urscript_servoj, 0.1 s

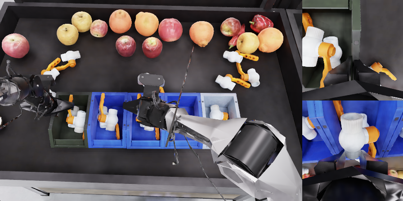R joints 48 123 -79 -38 38 82, 372 -3 112, 49 -3 -87, 10 99 3, 29. L joints 2 117 -62 0 34 2, 370 310 71, 14 -1 -99, 0 100 -1, 2. Camera -3 1 845, 48 0 -88, 0 -100 1
servoj([0.8448, 2.1515, -1.3857, -0.6622, 0.6557, 1.4394]) # right
rq_move(170) # right
servoj([0.0324, 2.0441, -1.0841, 0.0006, 0.5862, 0.0427]) # left
rq_move(248) # left

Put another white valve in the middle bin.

servoj([0.8738, 2.2306, -1.3451, -0.7978, 0.6034, 1.6094]) # right
rq_move(217) # right
servoj([0.0336, 2.0377, -1.0750, 0.0107, 0.5484, 0.0455]) # left
rq_move(255) # left
